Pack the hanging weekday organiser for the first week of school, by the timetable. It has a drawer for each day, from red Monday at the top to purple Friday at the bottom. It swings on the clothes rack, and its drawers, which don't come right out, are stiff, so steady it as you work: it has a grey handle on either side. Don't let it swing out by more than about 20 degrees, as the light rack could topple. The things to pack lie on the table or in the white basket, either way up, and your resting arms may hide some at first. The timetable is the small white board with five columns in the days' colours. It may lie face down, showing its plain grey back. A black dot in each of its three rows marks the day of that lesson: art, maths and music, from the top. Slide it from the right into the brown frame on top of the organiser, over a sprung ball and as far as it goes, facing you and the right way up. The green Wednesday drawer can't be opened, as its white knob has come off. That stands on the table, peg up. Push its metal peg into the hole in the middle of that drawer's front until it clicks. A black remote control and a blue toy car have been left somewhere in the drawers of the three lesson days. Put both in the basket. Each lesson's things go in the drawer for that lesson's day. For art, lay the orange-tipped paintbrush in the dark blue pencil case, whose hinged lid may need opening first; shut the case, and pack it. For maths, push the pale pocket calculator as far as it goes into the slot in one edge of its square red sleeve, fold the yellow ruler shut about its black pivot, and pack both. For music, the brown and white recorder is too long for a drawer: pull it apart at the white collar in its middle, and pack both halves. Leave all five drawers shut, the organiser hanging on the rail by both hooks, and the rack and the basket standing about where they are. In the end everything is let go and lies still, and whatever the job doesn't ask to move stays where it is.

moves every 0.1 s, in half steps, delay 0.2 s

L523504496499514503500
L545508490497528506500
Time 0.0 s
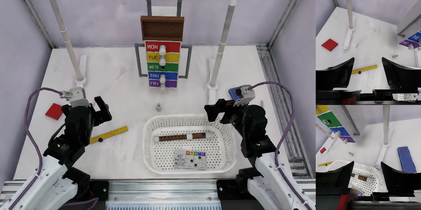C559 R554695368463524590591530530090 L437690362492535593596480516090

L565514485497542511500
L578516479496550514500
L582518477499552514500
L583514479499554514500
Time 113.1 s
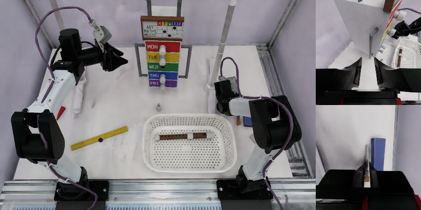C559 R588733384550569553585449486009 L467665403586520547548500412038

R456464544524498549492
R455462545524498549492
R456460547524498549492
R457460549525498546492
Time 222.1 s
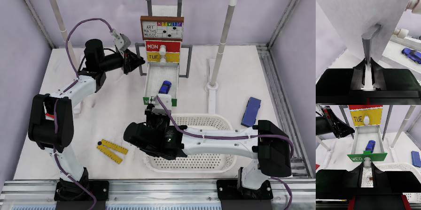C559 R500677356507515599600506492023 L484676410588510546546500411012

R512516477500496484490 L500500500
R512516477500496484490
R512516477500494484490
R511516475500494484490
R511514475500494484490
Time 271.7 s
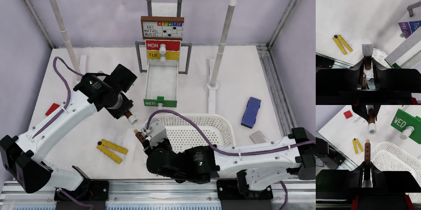C559 R490687321443548567578504563020 L467685355495589545574473561023

R521480504503508505490 L501484495494510497490
R550476494500510504490 L499460510498514492490
R554476494500510504490 L500454516500514493490
R577480501498512497490 L508434525508516486490
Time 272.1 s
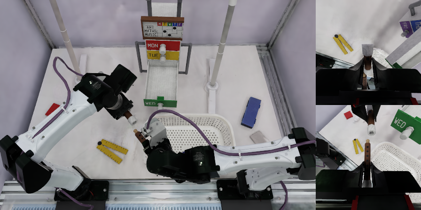C559 R490687321443547567578505562020 L467685355496590544575474561023

R588492515497514488490 L516430523510520485490
R602502523497514479490 L524426525510524482490
R609502527497514476490 L532422530514526480490
R613498531497512476490 L540430537514526480490
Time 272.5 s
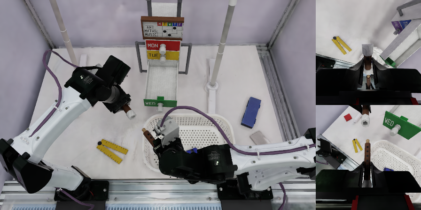C559 R499682320444547568579508560020 L468677358504588548577467555023

R613498531496512474490 L549440541512528481490
R584502520497508479490 L542460536510522485490
R578502519496506477490 L552466546511522484490
R577498520493506476490 L559466553515522482490
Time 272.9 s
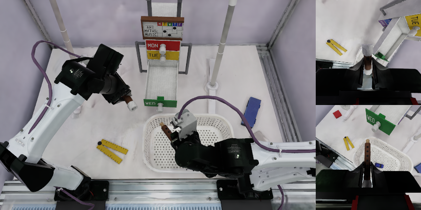C559 R513680324452551571584503555020 L471667361516584552579458545023

R581488536494508474490 L576464566518524480490
R582474545495508475490 L587464576522524478490
R568466553496506477490 L586470575524524477490
R558470559497504479490 L586474570524524477490
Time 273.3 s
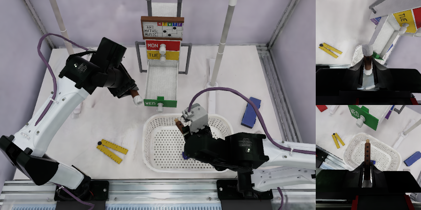C559 R524680329462557573587497549020 L478665366524581553580452537023

R546472566498502480490 L575474560522520478490
R537472571499502482490 L566478554521518481490
R524470560499498487490 L556480544519516484490
R509468559501496490490 L553484538517516485490
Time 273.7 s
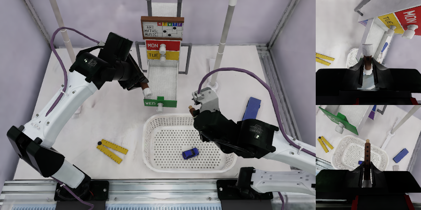C559 R535677340474561575591490539020 L486664374533576556578445528023

R502468555501494495490 L551492535515516486490
R499468554502494496490 L551498531512514488490
R494470545504494500490 L544502527510514489490
R487472526505492501490 L545510525509514492490
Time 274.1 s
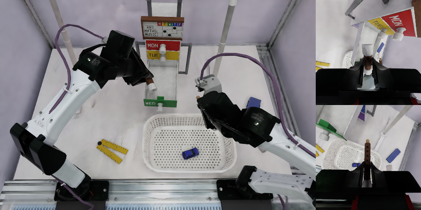C559 R540675349482563575592484535020 L490663378539571559577440522023

R483476515504490502490 L543514526509514492490
R483476510504492502490 L542516524509512492490
R484476509503494505490 L538518524508512493490
R484478509503494505490 L533518520508510493490
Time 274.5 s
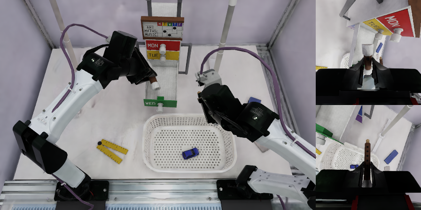C559 R541674353483564575592483535020 L493663379542569560576438519023

R486478508503494505490 L530516519508510493490
R488480507503496505490 L527518519506510494490
R491488505 L526514517508510493490
R497496502 L525506515508508493490
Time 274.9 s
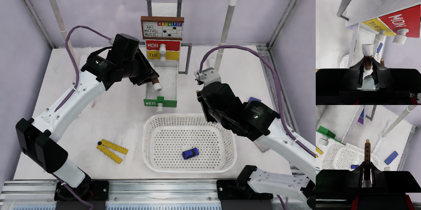C559 R540672353481563575591484537020 L494667381543568560576437517023

L523504515506508494490
L522496513506508494490
L522494513506508494490
L522494513506508494490
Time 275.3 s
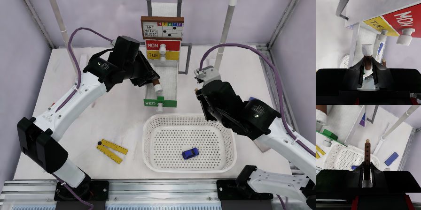C559 R539671354479562575591485538020 L495669381544568560576437516023

L522494513506508494490
L519496512504506495490
L512498509503504498490
L508496505
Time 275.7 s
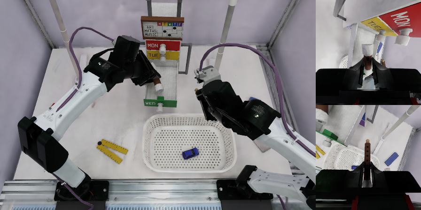C559 R539671354479562575591485538020 L496669382546566560575436514023

L504492502
L503490501
L500492500
L500492500
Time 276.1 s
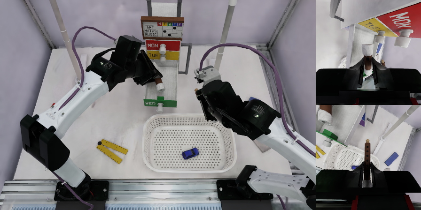C559 R539671354479562575591485538020 L498670383547566559575435513023

L500492500
L500492500
L499496498
hold
L499504498
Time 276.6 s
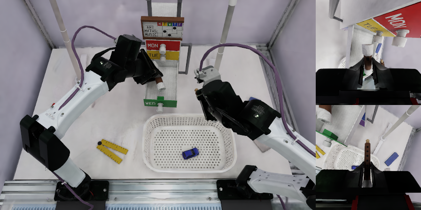C559 R539671354479562575591485538020 L498668383547565560575434512023

L499502498
hold
L499502498
L499502498
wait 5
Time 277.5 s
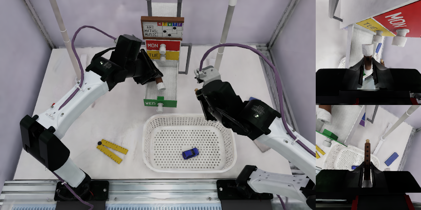C559 R539671354479562575591485538020 L498668383547565560575435512023

hold
L500516500498500504490
L503530501496500509490
L504540500494500513490
L501542502495500515490
L497538502495498515490
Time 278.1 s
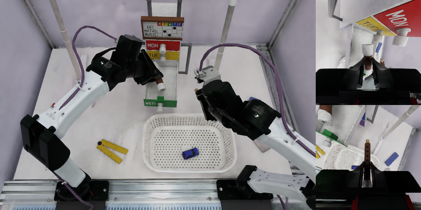C559 R539671354479562575591485538020 L499670383547566559575435512023

L491528505498498513490
L491522505498498513490
L491520505500498512490
L491522505498498513490
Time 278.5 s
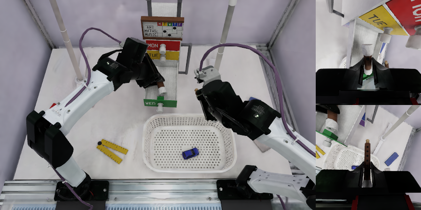C559 R539671354479562575591485538020 L499675382544570556579440514023

L491526505498498513490
L491524505498498513490
L491518505499498510490
L492512502500500507490
